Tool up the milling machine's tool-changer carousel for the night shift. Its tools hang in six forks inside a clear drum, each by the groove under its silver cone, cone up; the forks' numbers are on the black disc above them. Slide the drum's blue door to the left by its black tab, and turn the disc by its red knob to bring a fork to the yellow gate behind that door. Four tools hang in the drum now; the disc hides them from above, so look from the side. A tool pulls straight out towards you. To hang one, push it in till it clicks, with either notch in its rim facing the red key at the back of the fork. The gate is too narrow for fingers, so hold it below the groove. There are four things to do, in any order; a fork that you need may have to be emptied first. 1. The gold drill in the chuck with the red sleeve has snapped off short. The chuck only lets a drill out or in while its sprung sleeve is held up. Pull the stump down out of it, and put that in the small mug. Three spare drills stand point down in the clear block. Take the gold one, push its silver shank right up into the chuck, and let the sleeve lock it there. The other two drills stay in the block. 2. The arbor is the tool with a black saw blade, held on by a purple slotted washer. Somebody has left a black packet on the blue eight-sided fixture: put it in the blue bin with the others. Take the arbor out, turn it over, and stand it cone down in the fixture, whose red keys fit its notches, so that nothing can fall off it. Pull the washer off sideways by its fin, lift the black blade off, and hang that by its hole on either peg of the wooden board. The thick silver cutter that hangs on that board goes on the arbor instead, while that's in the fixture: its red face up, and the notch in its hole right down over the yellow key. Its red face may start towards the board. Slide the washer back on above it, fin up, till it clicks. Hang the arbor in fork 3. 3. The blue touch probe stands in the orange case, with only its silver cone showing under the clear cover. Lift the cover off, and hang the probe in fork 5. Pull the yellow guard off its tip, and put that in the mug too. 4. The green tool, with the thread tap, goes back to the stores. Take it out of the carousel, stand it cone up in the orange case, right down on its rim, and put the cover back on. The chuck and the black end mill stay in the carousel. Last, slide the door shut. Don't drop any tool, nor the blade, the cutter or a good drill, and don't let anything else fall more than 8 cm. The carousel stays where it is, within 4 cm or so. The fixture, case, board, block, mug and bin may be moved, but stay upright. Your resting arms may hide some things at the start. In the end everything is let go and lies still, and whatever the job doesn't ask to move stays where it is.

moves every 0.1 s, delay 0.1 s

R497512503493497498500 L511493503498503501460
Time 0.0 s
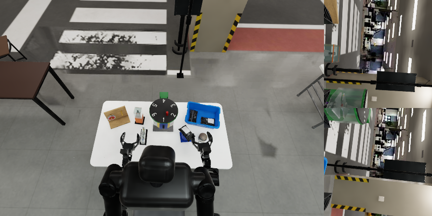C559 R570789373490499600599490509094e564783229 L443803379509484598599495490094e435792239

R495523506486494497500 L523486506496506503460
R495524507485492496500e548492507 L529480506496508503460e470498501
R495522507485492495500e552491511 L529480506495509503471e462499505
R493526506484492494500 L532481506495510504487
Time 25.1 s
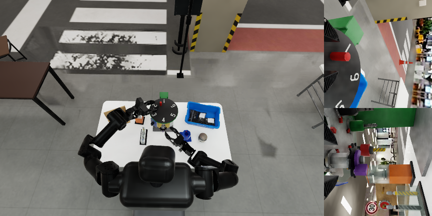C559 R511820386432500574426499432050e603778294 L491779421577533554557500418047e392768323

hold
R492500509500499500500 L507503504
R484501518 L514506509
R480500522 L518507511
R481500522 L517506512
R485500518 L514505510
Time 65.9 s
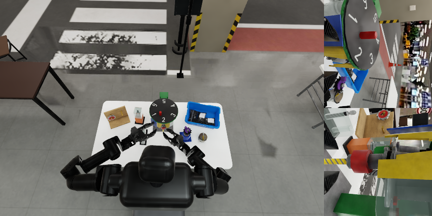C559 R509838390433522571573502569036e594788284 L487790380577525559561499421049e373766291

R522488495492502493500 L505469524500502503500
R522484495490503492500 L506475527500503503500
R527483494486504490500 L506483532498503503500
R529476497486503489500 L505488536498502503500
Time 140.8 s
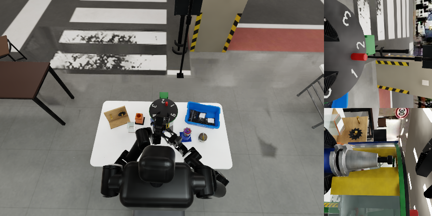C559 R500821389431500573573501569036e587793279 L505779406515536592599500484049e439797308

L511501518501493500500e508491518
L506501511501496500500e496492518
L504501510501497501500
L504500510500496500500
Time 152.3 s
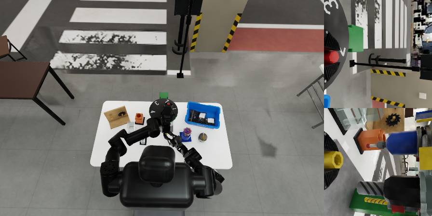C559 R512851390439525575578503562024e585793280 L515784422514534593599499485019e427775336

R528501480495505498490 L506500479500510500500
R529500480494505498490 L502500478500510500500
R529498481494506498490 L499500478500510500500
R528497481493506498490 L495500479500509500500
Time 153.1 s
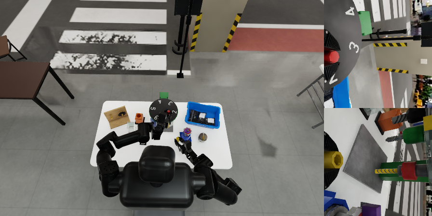C559 R536850377455544578588506547024e602781266 L513784408539534586591499459019e410774331

R531492488492507497490 L491500494500503500500
R533491492493507496490 L496500497
R532492493492507497490 L498500499
R533493497492508497490
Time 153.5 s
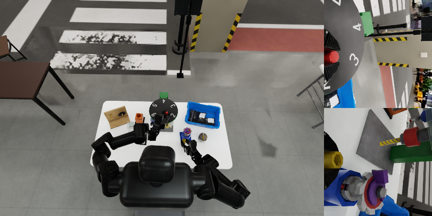C559 R551848373468557576594507534024e610772263 L511784407541534585590500457019e405773329

R534493500492508496490
R534495503492507496490
R535495506493507497490
R534496509493507497490
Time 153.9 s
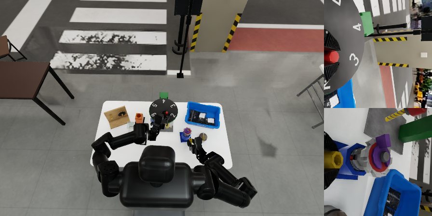C559 R565847374479567571597506523024e615766266 L511784407541534585590500457019e405773329

R534498511493506497490
R534498515494506497490
R535500516495506496490e500503510
R533501518495506497490e498506511
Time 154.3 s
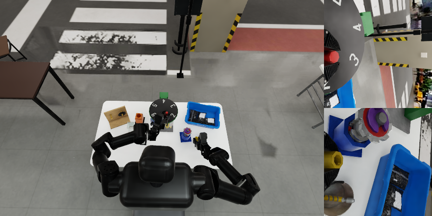C559 R577847378487574566599502516024e616764270 L511784407541534585590499457019e405773329

R531502519495506498490
R529501519496505498490
R523503516497504498490
R518504513497503499490
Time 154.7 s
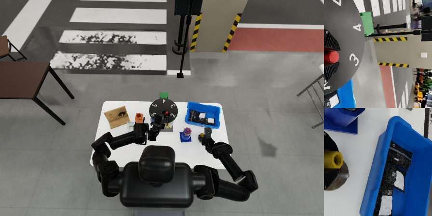C559 R588848385495578562600500509024e615766274 L511784407541534585590499457019e405773329

R509502507
R503506503
R499511500
R499512500
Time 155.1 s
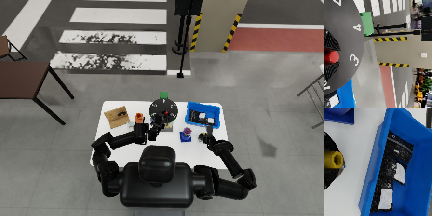C559 R591852386496579561600500507024e614768277 L511784407541534585590499457019e405773329

R499509501
R499508500
R499508500
R499508500
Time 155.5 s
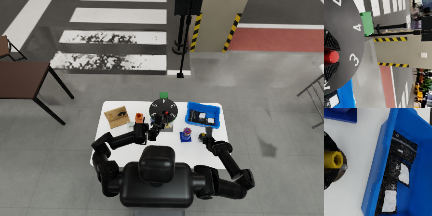C559 R591854386496579561600500507024e613769277 L511784407541534585590499457019e405773329

R499507501
R499504501
hold
hold
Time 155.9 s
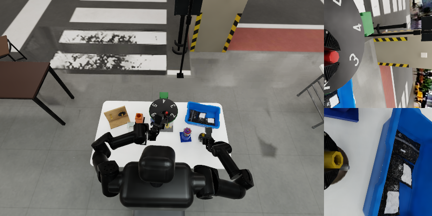C559 R591856386496579561600500507024e612770277 L511784407541534585590499457019e405773329

hold
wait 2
R500500500500500500514 L500500500500500500530
R500500500500500500514 L500500500500500500530
R500500500500500500512 L501500499500501500524
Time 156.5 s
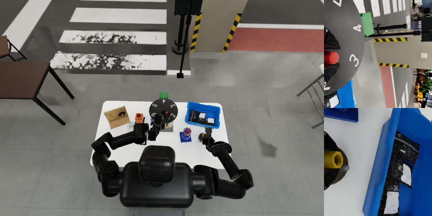C559 R591856387496579561600500507034e613770277 L510784407541534585590500457042e405773329

R500500500500500500505 L501500499499501500510
R500485497 L498495494
R500470495 L495490489
R502468497 L495490488
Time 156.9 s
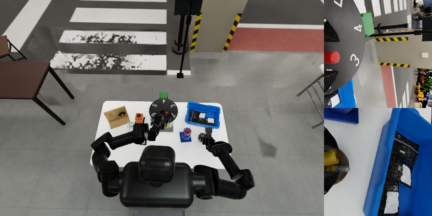C559 R590851385495580560600500507037e614767276 L509782405541534585590499457047e404772329

R490473497506496502513 L494490487
R479474495510493504513 L493489485
R482483493507494503510 L495491488
R481485494506494503500 L498497494
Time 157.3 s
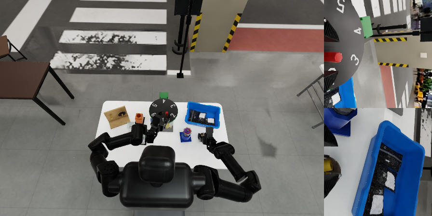C559 R584840384487572568599504515049e618761271 L507778400541534585590499457047e401771328

R476483495508494503500
R471482494509494503500
R469483494508494504500
R468484495507494504500
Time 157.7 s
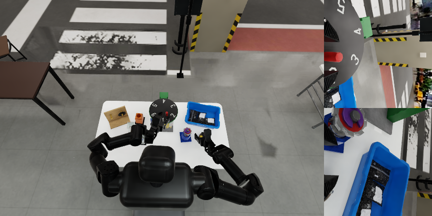C559 R573833382477562575597506524049e618760266 L507778399541534585590499457047e400771328

R468485495508494503500e494507488
R467486495508494504500e492510488
R467488495507494504500
R467488497508494503500
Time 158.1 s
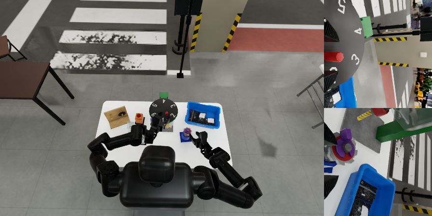C559 R561828381469553579594507532049e616763263 L507778399541534584590499456047e400771328

R465489496508494504500
R465489497507494504500
R466490498508494504500
R465490500509493504500
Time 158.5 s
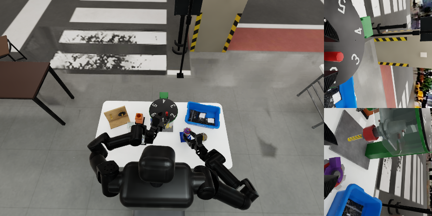C559 R547823380459541582591507541049e612768261 L507778399541534584590499456047e400771328

R465494500508493504500
R466494502509493504500
R465495503509493505500
R466498504509493505500
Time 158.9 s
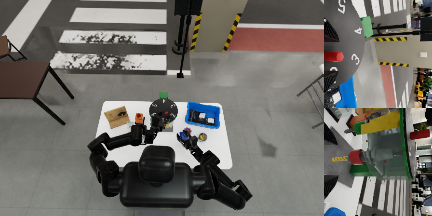C559 R533820380448528581585507552049e606775262 L507778399541534584590499456047e400771328

R466498506510493505500
R481501504505496503500e483517502
R484502505505496502500
R482501507507496502500
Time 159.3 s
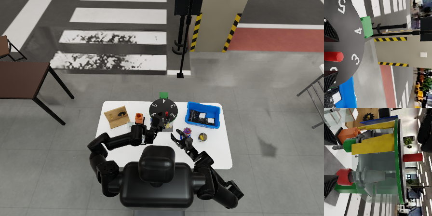C559 R521819383440514579580504560049e598784264 L507778399541534584590499456047e400771328

R480502507506496503500
R489502504503497502500
R493503504503498501500
R491503504504497502500
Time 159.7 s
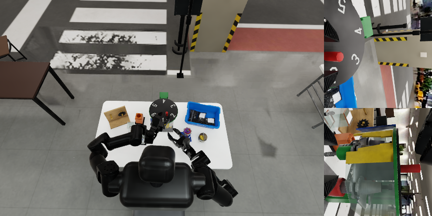C559 R516819384436508576577503564049e593788267 L507778399541534584590499456047e400771328

R490503504504497502500
R494503505503498501500
R494502504502499501500
R494502503502499501500
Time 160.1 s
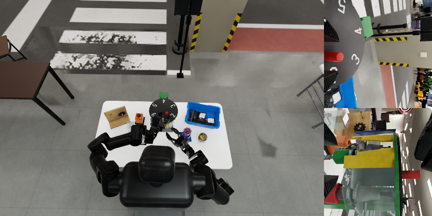C559 R513820386433503575575502566049e589791269 L507778399541534584590499456047e400771328

R493502503503498501500
R494502503503498501500
R497502502
hold
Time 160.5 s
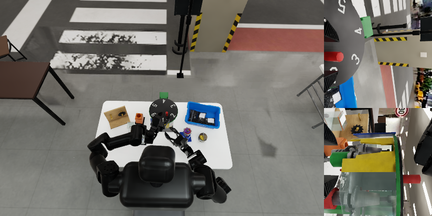C559 R511821386432500573573501568049e587792271 L507778399541534584590499456047e400771328

hold
hold
hold
R492500509 L495504489500504500520
R484500517500501499500 L490508477500508501520
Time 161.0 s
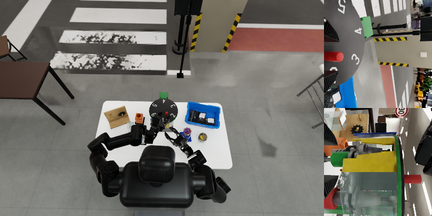C559 R510821388432500573573500568049e585793272 L507779398544534583589499454051e398770326

R480499521 L486510472499509501516
R480500522 L488509470499510501507
R485500518 L487510471499511501500
R489500513 L488510471499512501500
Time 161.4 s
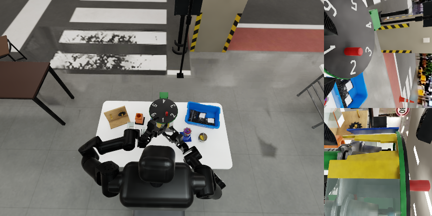C559 R502820395432500574574500568049e580796278 L502783386555536575581500441067e386766318

R495501508 L488513472499512502500
R497501505 L489515472499513502500
R499501503499500500468 L489520475498514502500
R499501501499500500468 L490523478498514502500
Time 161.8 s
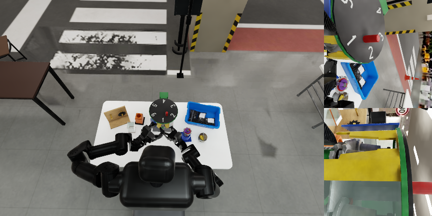C559 R500821398432501574574500568043e578797280 L498788374568539562567500426067e376759309

R500500500500500500475 L491527483498513502500
R500500500500500500487 L491530485498512502500
R500500500500500500487 L491532488499510502500e495501486
R500500500500500500487 L492533489499509501500e497504488
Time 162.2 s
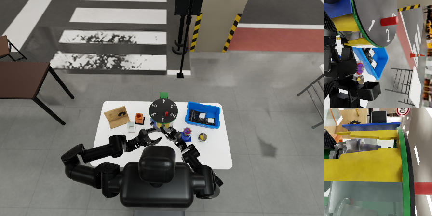C559 R500821398432501574574500568031e578797280 L495799367578541547552501414067e372756303

R500500494 L495520495498505500500
R500500487 L497509500
R500499483
R499499483
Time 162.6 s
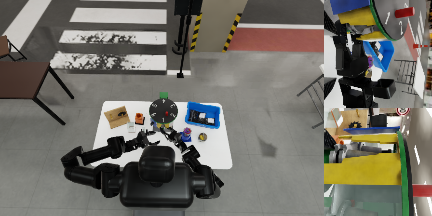C559 R500821394433501574574500567031e579796277 L494805366580542543548499412067e371756301

R498499478
R499500473
R499499471
R499497476e502497479
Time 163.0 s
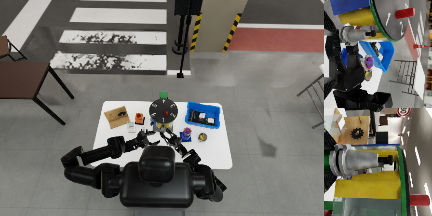C559 R500822384432502574574500568031e582795271 L494805366580542543548499412067e371756301

R499497482e500498484
R500497487
R501497489
R501497490
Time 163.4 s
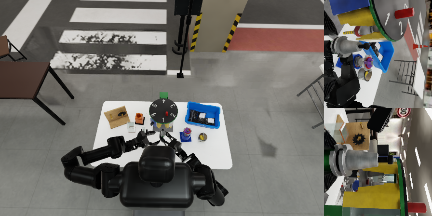C559 R500822378432501573573500568031e583794266 L494804366580542543548499412067e371757301

R500497492500499501490
R500497493
R500497493
R500498492
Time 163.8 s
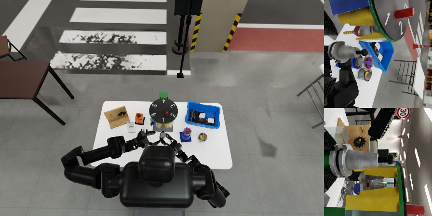C559 R500822374432501573573501568031e584793263 L494804366580542543548499412067e371757301

R500497493
R500497496
R500497499
R500497500
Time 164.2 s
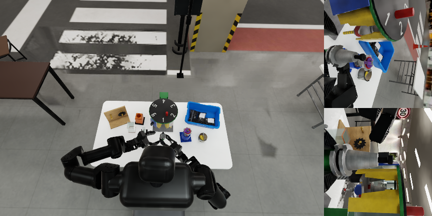C559 R500822373432501573573501568031e584792262 L494804366580542543548499412067e371757301

R500497500
R500497500
R500497500
hold
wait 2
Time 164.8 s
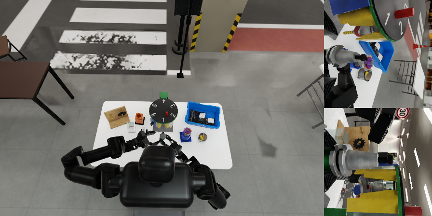C559 R500821373432501573573501568031e584792262 L494804366580542543548499412067e372758302

hold
L508504503
L516509507500500501500
L518511508
L515509508
L511507506
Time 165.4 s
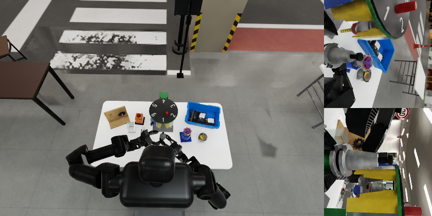C559 R500821373432501573573501568031e584792262 L501808369580542543548500412067e376762306

L506504503
L505504503
L505505504
L506504503
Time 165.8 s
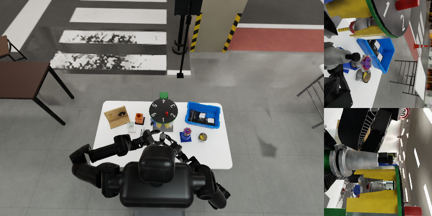C559 R500821373432501573573501568031e584792262 L503809370580542543548500412067e379765308

L505504503
L506504503
L505504503
L504503502
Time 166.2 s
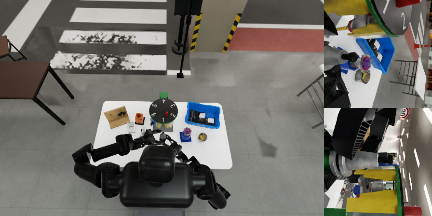C559 R500821373432501573573501568031e584792262 L506810372580542543548499412067e381767309

L501502501500500501469
L500501500500500500469
L500500500500500500474
L499501500500500500489
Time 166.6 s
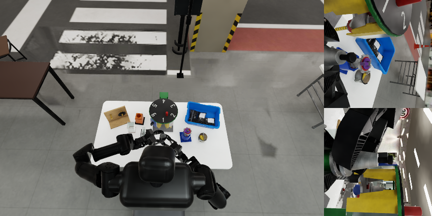C559 R500821373432501573573501568031e584792262 L506811372579543543548500412048e381768310

L499501500500500500489
L499501500500500500489
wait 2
R500500500500500500519
R500500500500500500519
R500501500500500500516
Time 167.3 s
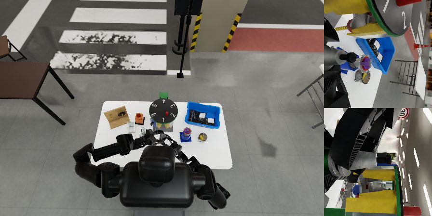C559 R500820373432500573573501568043e585792262 L506812372579543543548500412048e381768310

R501503500500500500507 L501498500
R508502492 L501498500
R515501484 L501498500
R519502479 L501498500
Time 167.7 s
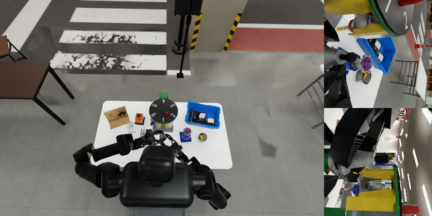C559 R503821370431500573573500569049e586791260 L506812372579543543548500412048e381767309

R519502478
R511502487 L487500500500498500490
R504502496 L473503500500496500490
R507487502497498497500 L469505502500495500490
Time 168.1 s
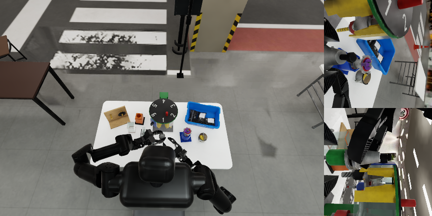C559 R507821365431500573573501569050e593786257 L501812372578543545550500414048e379765307

R513474505495496495500 L474503503500496500490
R514467507496496494500 L478501503500496500490
R509468508497496495500 L479501506499496500490
R508466511498497496500 L481500507499496500490
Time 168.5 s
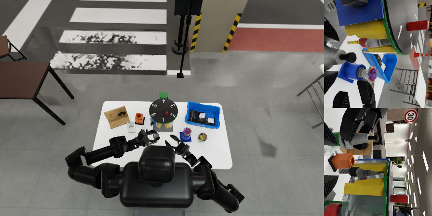C559 R513809368428512568569500573050e603778260 L490812374575543550556500417048e373760302

R508465514498497497500 L480500510500495500490
R505476510499498498500e510491507 L486501507500497500490
R504477512499498497500e508493509 L486501508500497500490
R505475515497498497500 L484499511500495500490
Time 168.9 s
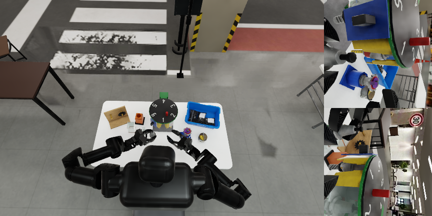C559 R514801372427517566567501574050e609773264 L485812376573542553559500419048e371758300

R507465520498497496500 L480500514500494500490
R505477513499498497500 L487500509500497500490
R504478517499498497500 L487500511500497500490
R503480522496497496500 L485499514500495500490
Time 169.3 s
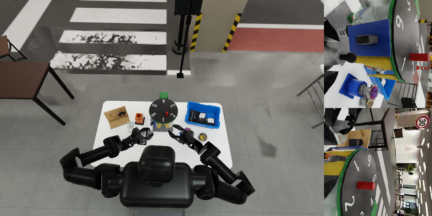C559 R516792378425523562564502576050e612770272 L479812380570542557563500423048e370756299

R505471527499497496500 L482498517500494500490
R503476528498497496500 L480498521500493500490
R503483531497497495500 L477498526500492500490
R500488535497497495500 L477497529500492500490
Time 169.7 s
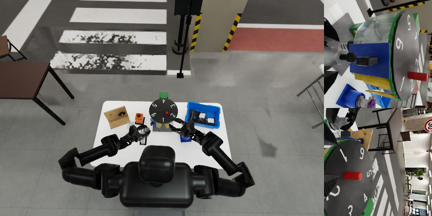C559 R517782389424530558561501580050e612769285 L471811388564543564571499429048e370755299

R498494536497497496500 L479496531500492500490
R498498522498498498500 L480497532501491500490e504507502
R500499508 L482498532501492500490e505509503
L483500531500492500490
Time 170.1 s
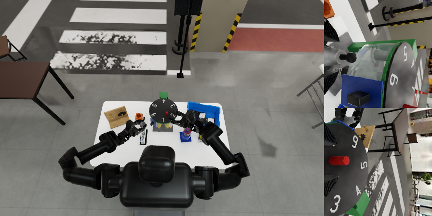C559 R517781398424535555558500581050e610770296 L463810400557542571578500438048e371756300

L484500532500491500490
L486499533500492500490
L486500533500492500490
L486501535500491500490
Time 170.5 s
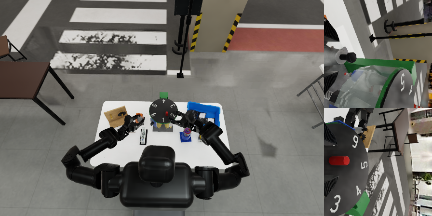C559 R517781398424535555558500581050e610769296 L457811413548543577585500447048e373759303

L488502534500492500490
L494500521501496500490
L494501519501496500490
L494503521500495499490
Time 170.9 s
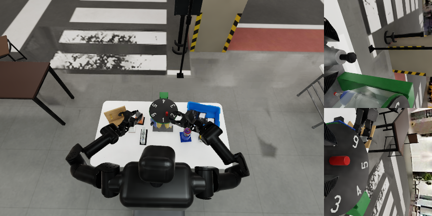C559 R517781398424535555558501581050e610769296 L453812422541542581589500454048e377763308

L494503522500495500490
L496501513500497500490
L497501511500497500490e507508503
L497502511500497500490
